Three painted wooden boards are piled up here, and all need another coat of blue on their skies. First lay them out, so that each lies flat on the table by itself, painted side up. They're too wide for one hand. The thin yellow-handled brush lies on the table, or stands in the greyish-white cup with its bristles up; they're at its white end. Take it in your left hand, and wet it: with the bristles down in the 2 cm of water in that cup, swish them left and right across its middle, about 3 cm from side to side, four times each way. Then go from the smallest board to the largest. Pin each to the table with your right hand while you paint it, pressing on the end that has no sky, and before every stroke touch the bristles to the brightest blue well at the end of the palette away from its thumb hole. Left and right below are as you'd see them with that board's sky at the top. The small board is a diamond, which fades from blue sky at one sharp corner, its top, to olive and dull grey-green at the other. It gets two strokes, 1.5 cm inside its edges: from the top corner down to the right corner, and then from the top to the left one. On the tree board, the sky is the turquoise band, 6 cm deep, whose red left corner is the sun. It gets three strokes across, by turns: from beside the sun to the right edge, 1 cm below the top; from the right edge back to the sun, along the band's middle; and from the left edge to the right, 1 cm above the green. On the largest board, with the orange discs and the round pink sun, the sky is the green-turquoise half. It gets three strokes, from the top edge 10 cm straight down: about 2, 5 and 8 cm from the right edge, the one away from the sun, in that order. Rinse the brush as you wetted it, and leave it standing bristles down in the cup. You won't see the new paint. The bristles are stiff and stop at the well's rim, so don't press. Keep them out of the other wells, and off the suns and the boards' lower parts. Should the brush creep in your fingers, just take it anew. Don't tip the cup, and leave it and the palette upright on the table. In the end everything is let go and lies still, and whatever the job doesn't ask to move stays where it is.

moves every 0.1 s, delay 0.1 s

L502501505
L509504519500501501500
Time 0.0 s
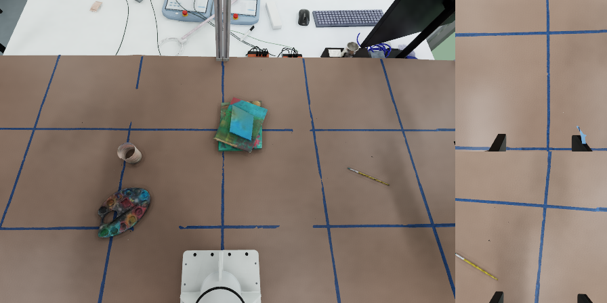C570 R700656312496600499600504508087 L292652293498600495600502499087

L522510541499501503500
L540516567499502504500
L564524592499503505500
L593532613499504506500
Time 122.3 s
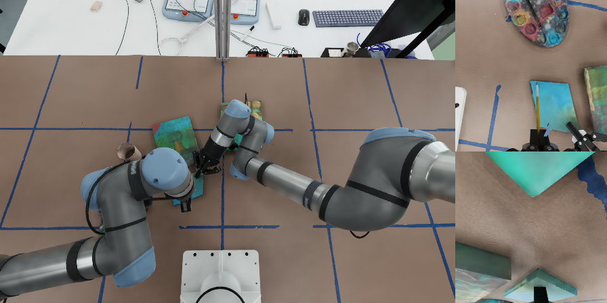C570 R478703295452566443577501436000 L475676274498600500483500598004

R502505498 L504517501
R502505498 L505514501
R502505498 L506511502
R502505499 L507508502
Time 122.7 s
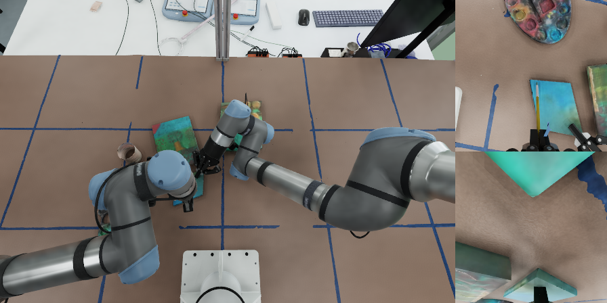C570 R478703295452566443577501436000 L476681275498600500483500598004

R502505499 L508507502
R502505498 L508507502
R502505498 L508506502
R502505498 L511505503
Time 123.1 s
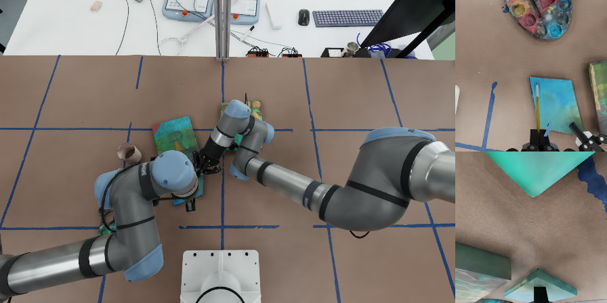C570 R478703295452566443577501436000 L477682275498600500483500598004

R502505498 L513503504
R502505498 L516502505
R502505498 L518501506
R502505498 L519501507
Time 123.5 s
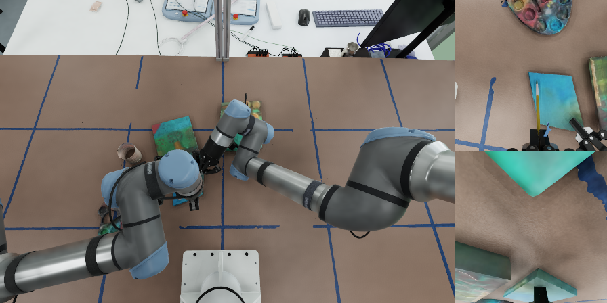C570 R478703295452566443577500436000 L480683276498600500483500598004

R502505498 L519501507
R502505498 L519500508
R502505498 L518500508
R502505498 L518500508
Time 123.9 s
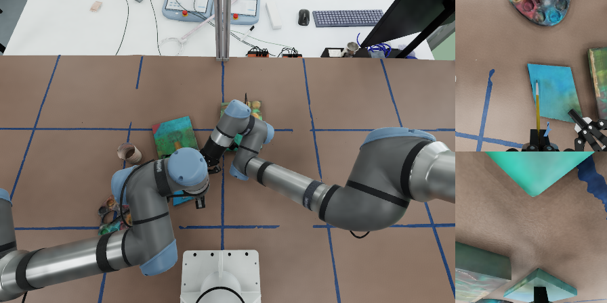C570 R478703295452566443577500436000 L485683278498600500483500598004

R502505498 L518500508
R502505498 L518500507
R502505498 L519500507
R502505498 L519500507
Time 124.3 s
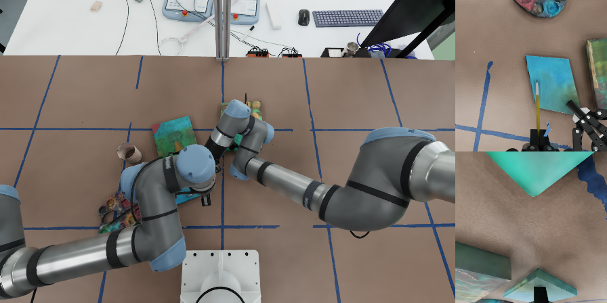C570 R478703295452566443577500436000 L489684279498600500483500598004

R502505498 L519500508
R502505498 L519500508
R502505498 L519500508
R502505498 L519500508
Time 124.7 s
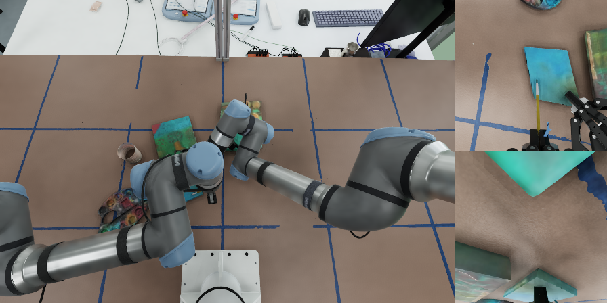C570 R478703295452566443577500436000 L493684281498600500483500598004

R502505498 L519500508
R502505498 L519499508
R502505498 L519499508
R502505498 L514499506
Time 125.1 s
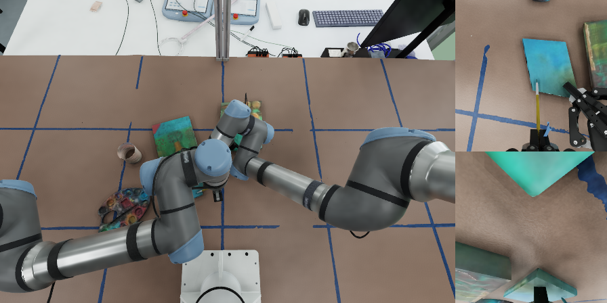C570 R478703295452566443577500436000 L498684283498600500483500598004

R502505498 L510499504
R502505498 L506493502
R502505498 L504488502
R502505499 L502484501
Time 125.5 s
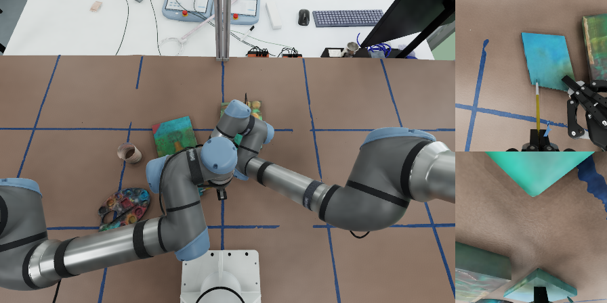C570 R478703295452566443577500436000 L500683284498600500483500598004

R502505498 L501482501
R502501499 L501483501
R502497499 L501486500
R502494499 L501488500
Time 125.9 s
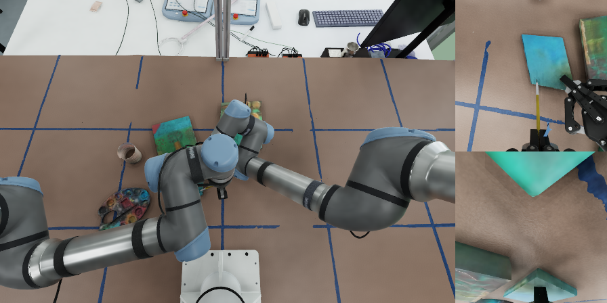C570 R478703295452566443577500436000 L500680284498600500483500598004

R502491499 L501490500
R500489499 L501491501
R500489500 L501492501
R500489500 L501493501
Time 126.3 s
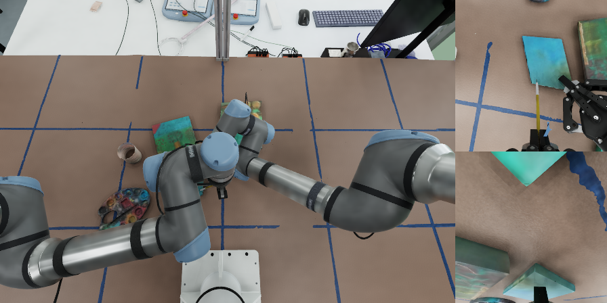C570 R478701294452567443577500436000 L500678284498600500483500598004

R500490500 L501494501
R501491500 L501494500
R501492501 L501494500
R501493501 L501495500
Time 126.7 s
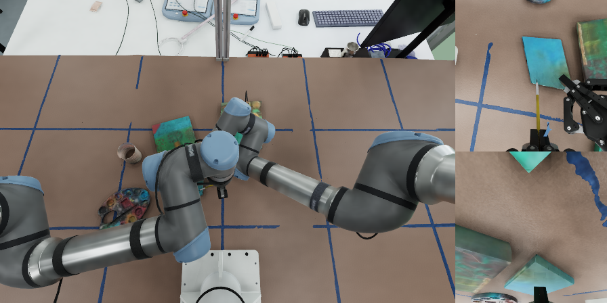C570 R478699294452567443577500436000 L500677284498600500483500598004

R501494501 L501495500
R501494501 L501495501
R501495501 L501496501
R501495500 L501496501
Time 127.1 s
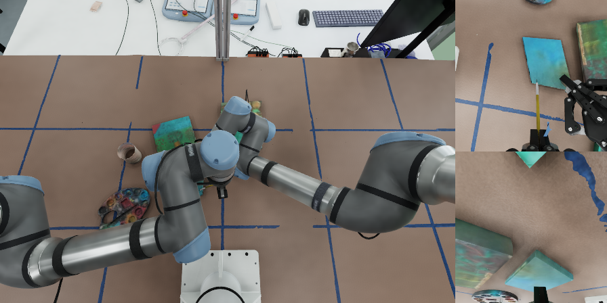C570 R478697294452567443577500436000 L500676284498600500483500598004

R500495500 L501496501
R500496500 L501496500
R500496501 L500496500
R501496501 L500497500
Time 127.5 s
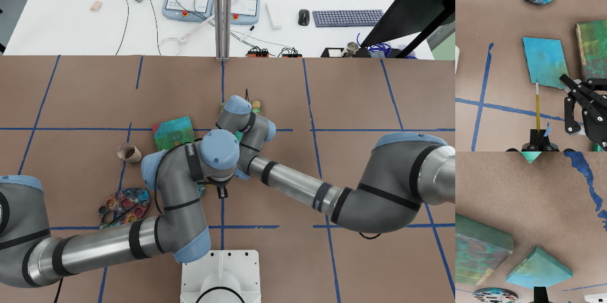C570 R478696294452567443577500436000 L500675284498600500483500598004

R501496501 L500497500
R501496501 L500498500
R501496500 L500498500
R501496500 L500498500
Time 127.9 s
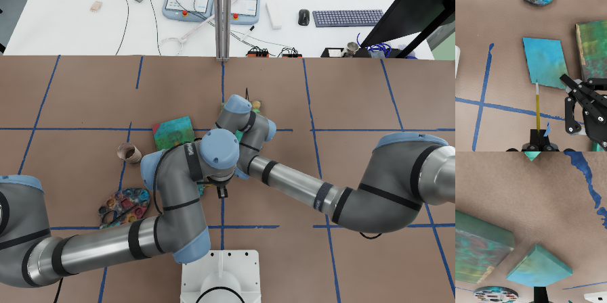C570 R478695294452567443577500436000 L500675284498600500483500598004

R501497500
R501497501
hold
hold
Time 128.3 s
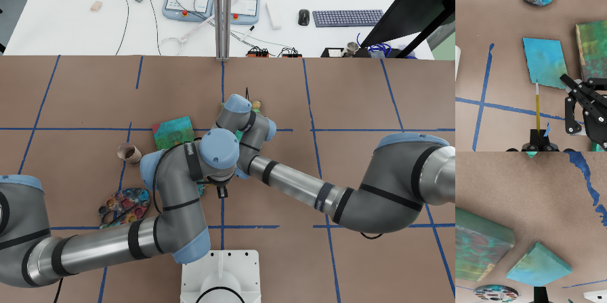C570 R478694294452567443577500436000 L500674284498600500483500598004

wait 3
L492502501
L471507503500498499496
L440512505501495498496
L406515505501492497496
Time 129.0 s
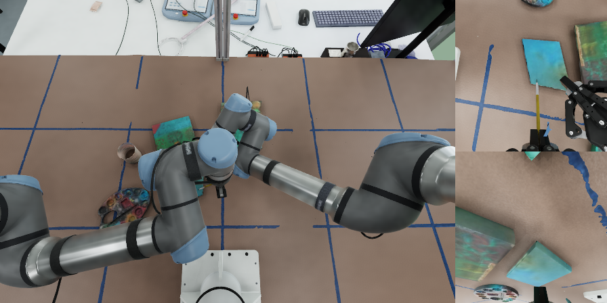C570 R478694294452567443577500436000 L497675284499600500482500598004

L379512503501489497496
L399508501501491497496
L391500497501490497495
L393493493501490497496
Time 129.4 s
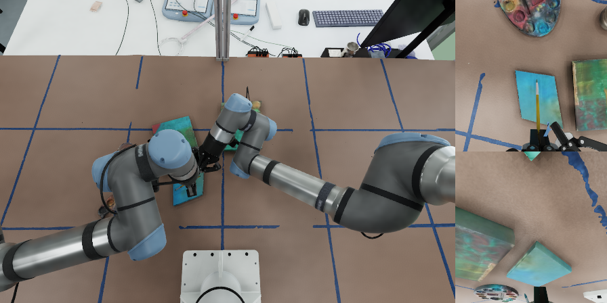C570 R478694294452567443577500436000 L471678285501600501474499597004

L397488491501490497495
L415486490500492497495
L441489492500494498496
L464492495500496499495
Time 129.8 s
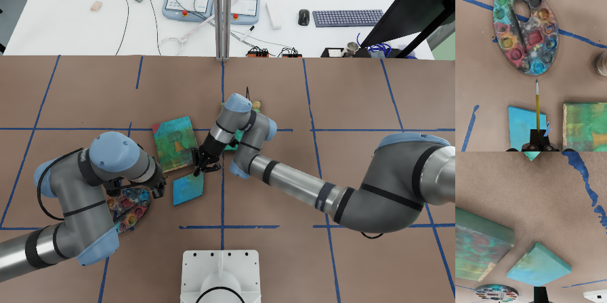C570 R478694294452567443577500436000 L449675283503600502467500594004

L481496497
L491498498
L495499499
L498500499
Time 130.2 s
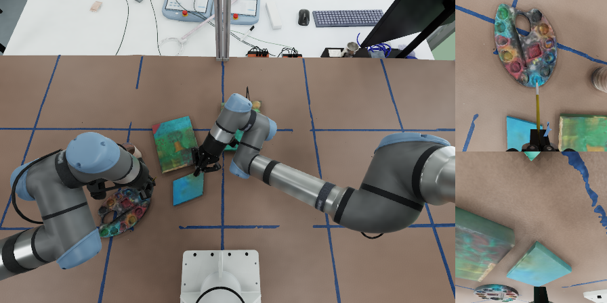C570 R478694294452567443577500436000 L444674282504600502465500594004

hold
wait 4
R499501500501501499500
R498503502502504498500
R495506506503509496500
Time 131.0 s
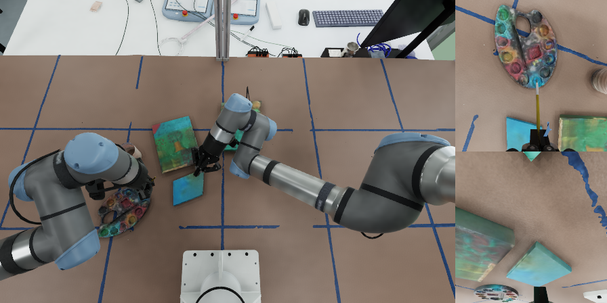C570 R478694295452567443576500435000 L444674282504600502465500594004

R493509510505515494500
R490510515506522493500
R488508520507529493500
R486504524507535493500
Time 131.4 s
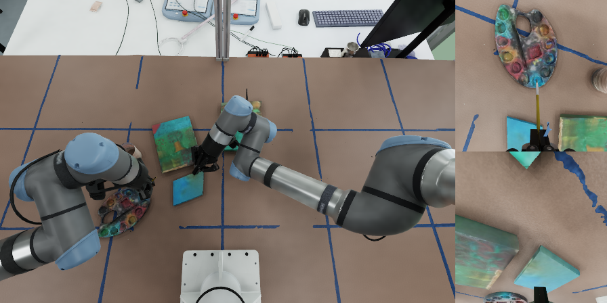C570 R476696297449572453567499426000 L444674282504600502465500594004

R485499528506540495500
R484491531504544498500
R485484533503546502500
R487477533501546505500
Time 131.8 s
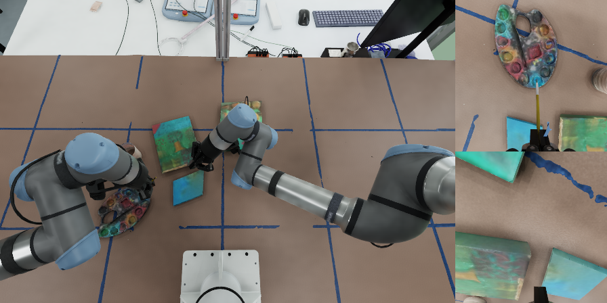C570 R472695304440576476538501408000 L444674282504600502465500594004

R489471532500545508500
R492468529499541510500
R495467525498537511500
R497470520497530510500
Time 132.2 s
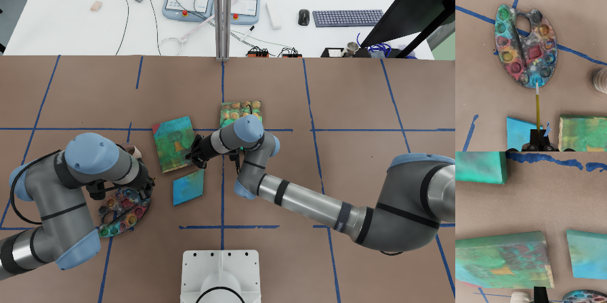C570 R469689312431572500502503400000 L444674282504600502465500594004

R499477514498522508500
R499485509498514506500
R500491505499508504500
R500496502499504502500
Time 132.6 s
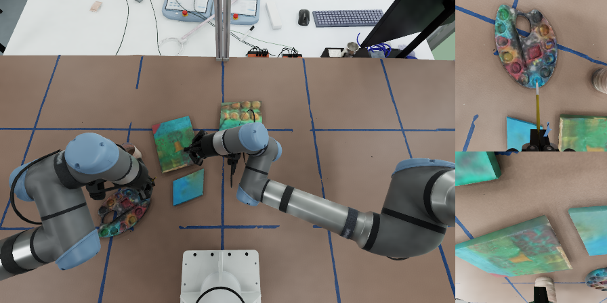C570 R469684315428568511486501401000 L444674282504600502465500594004

hold
hold
hold
hold
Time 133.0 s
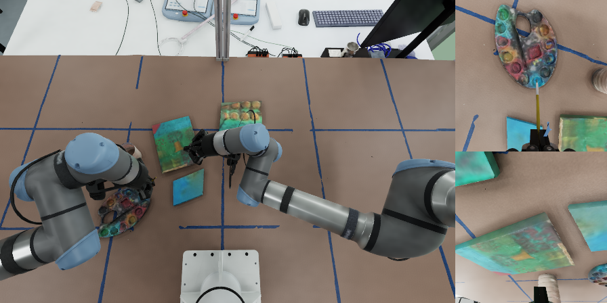C570 R469683316427567513483500401000 L444674282504600502465500594004

R500504499 L500506501
R500507500 L500512501
R500510500 L500518501
R500510500 L500517500
R499512500 L501519500
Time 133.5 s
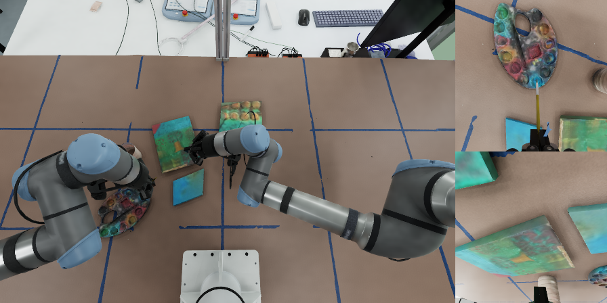C570 R469685316427567513483500401000 L444677282504600502465500594004

R498514500 L502521500
R498512501 L502517500
R498514501 L503514501
R498516501 L504510501
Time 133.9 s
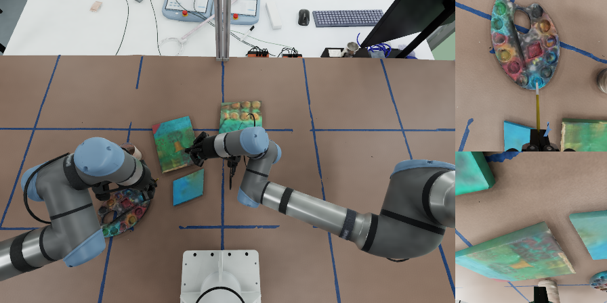C570 R469688316427567513483500401000 L444681282504600502465500594004

R498518501 L505508502
R498520500 L506506502
R498521500 L507506502
R498522500 L507505502
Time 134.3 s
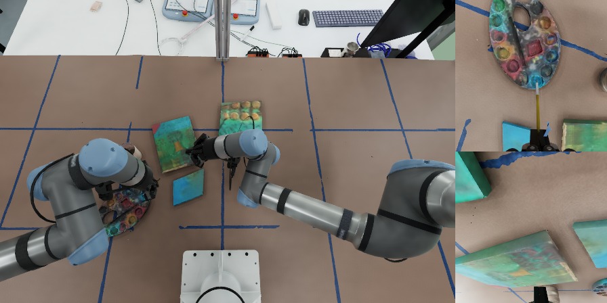C570 R469693316427567513483500401000 L445683283504600502465500594004

R498522500 L506504501
R498521500 L504503501
R498516500 L503502500
R498513501 L502501500
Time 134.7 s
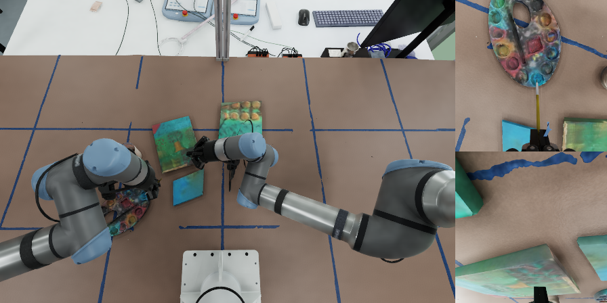C570 R469698316427567513483500401000 L446684283504600502465500594004

R498510501
R499508501
R500507500
R500504500 L499496500
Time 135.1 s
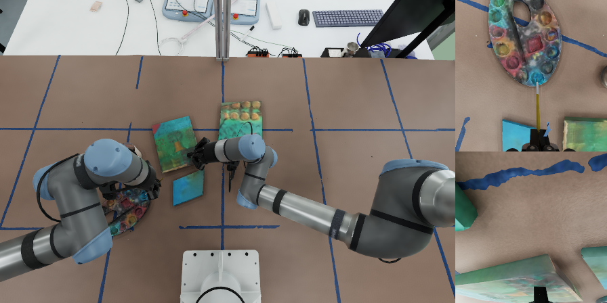C570 R469701316427567513483500401000 L446684283504600502465500594004

R499503500 L498493499
R500503500 L497489499
R500503500 L496487499
R500503500 L495487499
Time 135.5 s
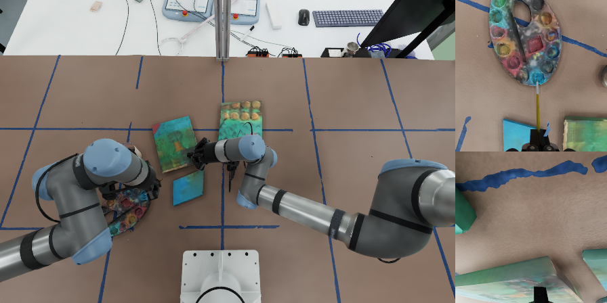C570 R469701316427567513483500401000 L447683283504600502465500594004

R500503499 L495488500
R500503499 L496489500
R500503499 L496489500
R501503499 L496490500
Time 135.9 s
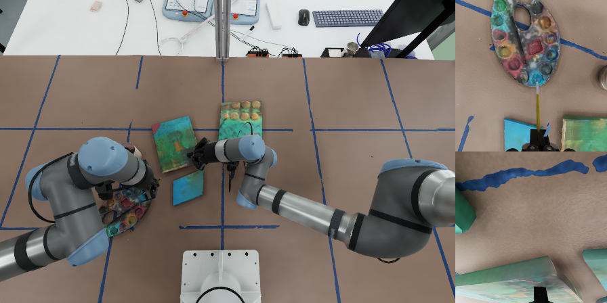C570 R469701316427567513483500401000 L446680283504600502465500594004

R501503499 L497491500
R501503499 L497492500
R501503499 L497492500
R501504499 L497493500
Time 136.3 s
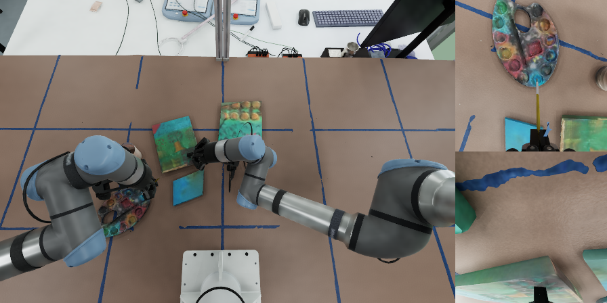C570 R469701316427567513483500401000 L445678283504600502465500594004

R501504499 L497494500
R501504499 L497494500
R501504499 L497494500
R501504499 L497494500
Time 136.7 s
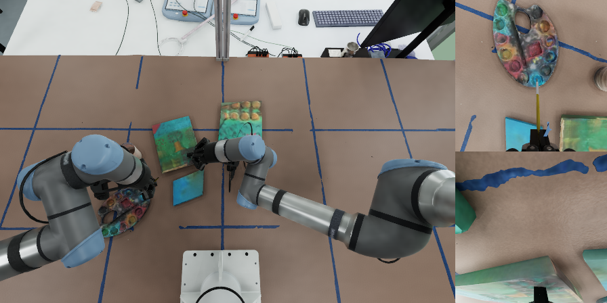C570 R469701316426567513483500401000 L445677283504600502465500594004

R501504499 L497495500
R501504499 L498495500
R501504499 L498495500
R501504499 L498495500
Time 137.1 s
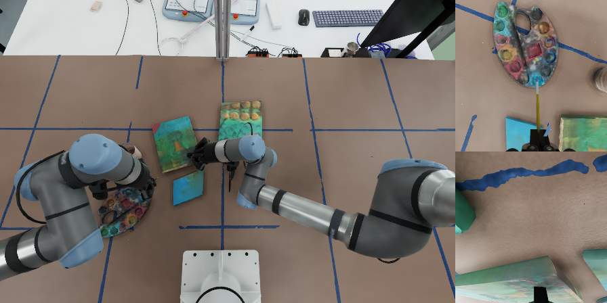C570 R469701316426566513483500401000 L445676282504600502465500594004

R501504499 L497494500
R501504499 L497494500
R501504499 L497495500
R501504499 L498496500
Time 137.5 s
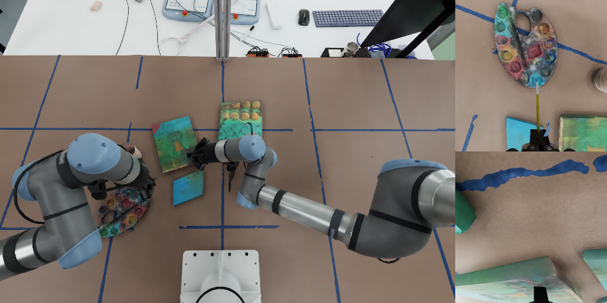C570 R469701316426566513483500401000 L444675282504600502465500594004

R501504499 L498497500
R501504499 L499498500
R501504499
R501504499
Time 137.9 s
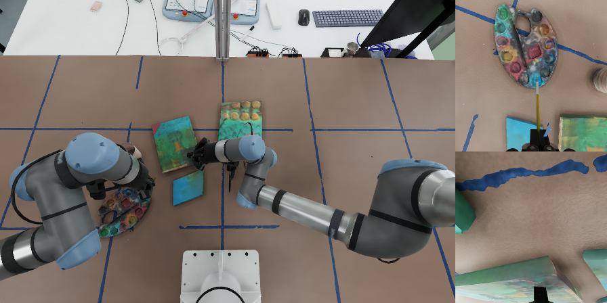C570 R469701316426566513483500401000 L444674282504600502465500594004

R501504499
R501504499
R501504499
R501504499
R501504499
R501504499
R501504499
R501504499
R501504499 L501502505
R501504499 L505506520
R501504499 L510511542500501500496
R501504499 L515514569
R501504499 L519514595500502500496
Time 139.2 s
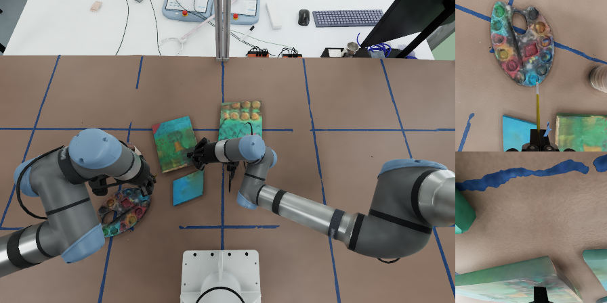C570 R469701316426566513483500401000 L445676288504600502465500594004

R501504499 L521510618
R501504499 L521501635500503500496
R501504499 L516497608
R501504499 L513487612
